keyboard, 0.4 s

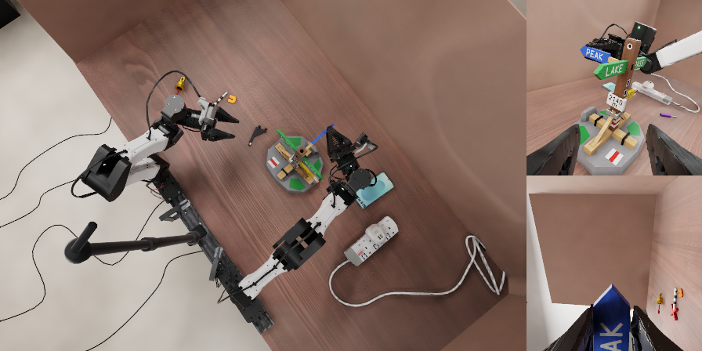R 210 1190 315, -47 -3 88, -4 100 2, 25. L -92 1179 322, 97 2 -24, -23 -17 -96, 49. Camera 1406, 0 99 15, 100 0 0

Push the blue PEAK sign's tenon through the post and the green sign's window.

R> a2 s2 x11
